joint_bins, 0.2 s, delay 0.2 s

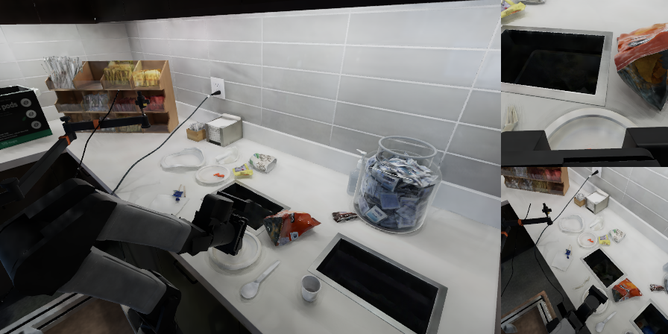R joints 9 63 15 12 -6 -2, 270 60 14, 77 23 -60, 26 -97 -3, 26. Camera -54 -352 575, 60 63 -49, 72 -69 -2

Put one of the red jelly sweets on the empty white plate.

132 134 144 123 123 126 88
